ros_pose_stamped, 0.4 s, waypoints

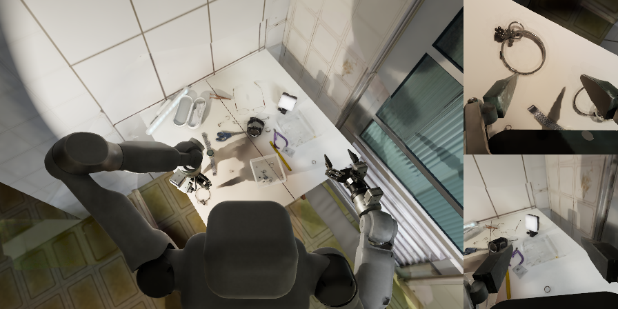R 425 -331 214, 93 26 -25, 27 -96 -2, 88. L 350 186 36, 0 -1 -100, 53 85 -1, 80. Camera -39 25 1252, 39 2 -92, 3 -100 -1
right_pose: {position: {x: 0.4251, y: -0.3314, z: 0.2143}, orientation: {x: -0.785, y: -0.099, z: -0.604, w: 0.091}}
right_gripper: {position: 0.0882}
left_pose: {position: {x: 0.3503, y: 0.1855, z: 0.0364}, orientation: {x: 0.275, y: 0.961, z: -0.006, w: 0.002}}
left_gripper: {position: 0.0796}

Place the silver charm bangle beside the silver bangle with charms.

left_pose: {position: {x: 0.4659, y: 0.2466, z: 0.0325}, orientation: {x: 0.273, y: 0.961, z: -0.047, w: 0.014}}
left_gripper: {position: 0.0802}
